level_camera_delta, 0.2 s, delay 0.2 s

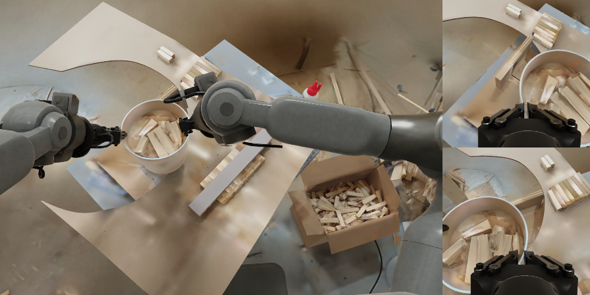R -87 713 419, -35 86 38, 87 14 48, 12. L -247 710 392, 20 85 48, 98 -14 -17, 8. Camera 961, 0 89 45, 100 0 0

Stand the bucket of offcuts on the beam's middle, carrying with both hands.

R525493498502500501488 L524495497501500500492
